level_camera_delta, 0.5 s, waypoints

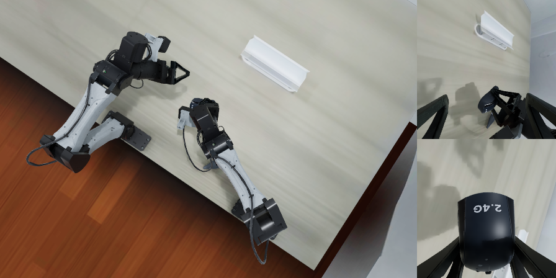R -8 1018 168, -10 76 64, 11 -63 77, 52. L -102 905 266, 73 66 15, 67 -67 -32, 98. Camera 1157, 0 100 5, 100 0 0

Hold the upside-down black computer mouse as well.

R585415508581482498459 L598498457471485432500
